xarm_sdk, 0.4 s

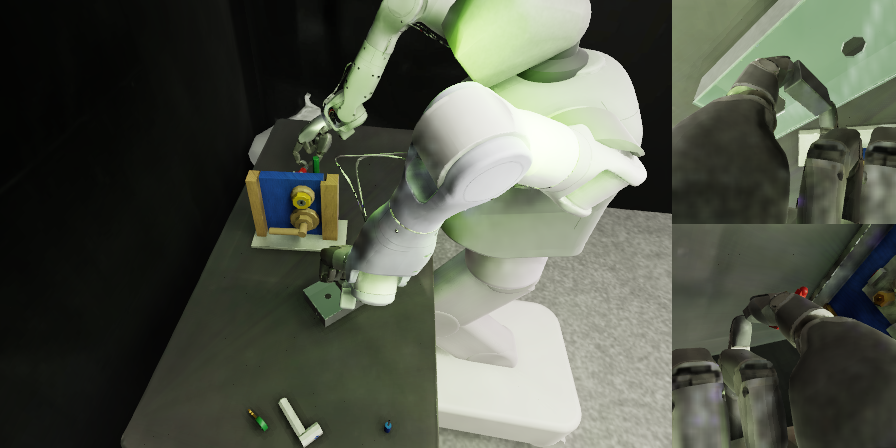R 507 -257 76, 12 34 -93, -90 43 4, 7, tips -45 -83 193, -44 -96 193, -29 -73 101, -9 -76 96, 11 -84 87. L 378 196 77, 19 4 -98, 63 -77 10, 38, tips -47 73 197, -47 122 197, -23 80 98, -2 81 92, 15 86 84. Camera 364 727 826, 4 -70 -72, -100 -5 0
right.set_servo_cartesian([506.7, -256.7, 75.6, 177.3, 21.0, -116.4])
right.set_gripper_position(66)
right.move_thumb(-45.3, -83.3, 193.2)
right.move_index(-43.7, -96.4, 192.5)
right.move_middle(-29.1, -73.4, 100.8)
right.move_ring(-8.9, -76.5, 95.9)
right.move_little(10.6, -84.5, 87.0)
left.set_servo_cartesian([378.1, 196.0, 77.1, 174.3, -9.9, 40.5])
left.set_gripper_position(344)
left.move_thumb(-47.4, 72.9, 196.9)
left.move_index(-47.2, 121.6, 196.6)
left.move_middle(-23.1, 79.9, 98.1)
left.move_ring(-2.3, 81.1, 92.4)
left.move_little(14.9, 85.8, 84.0)

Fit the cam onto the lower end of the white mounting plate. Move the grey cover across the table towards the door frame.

right.set_servo_cartesian([501.5, -232.2, 77.3, 178.7, 21.4, -111.4])
right.set_gripper_position(0)
right.move_thumb(-45.4, -83.2, 193.2)
left.set_servo_cartesian([374.0, 189.5, 77.2, 174.3, -9.9, 36.8])
left.set_gripper_position(0)
left.move_middle(-23.1, 80.0, 98.0)
